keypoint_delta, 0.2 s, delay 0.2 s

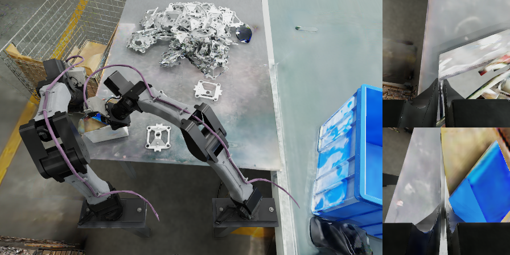R -273 774 429, -70 69 -17, -27 -5 96, 4. L -388 768 503, -4 88 47, 99 -1 10, 5. Camera 876, 2 87 49, 100 -2 0

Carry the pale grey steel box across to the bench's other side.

R508479498498498504501498495 L508481500497500499508500500
